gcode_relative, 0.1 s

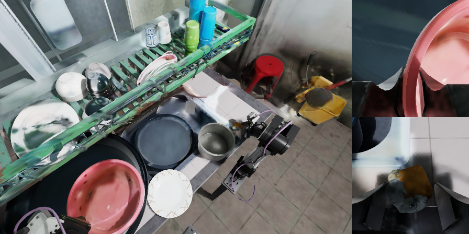R 154 -453 27, 94 -7 -33, -8 -100 -1, 72. L 322 392 285, 75 -9 -66, 10 -97 24, 19. Camera 72 188 966, 37 -39 -84, -73 -68 0

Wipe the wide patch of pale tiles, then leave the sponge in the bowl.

T1 G91 G1 X-0.2 Y-0.3 Z0.0 A0.0 B0.0 C0.0 S29.4
T2 G91 G1 X0.0 Y0.0 Z0.0 A0.0 B0.0 C0.0 S0.0
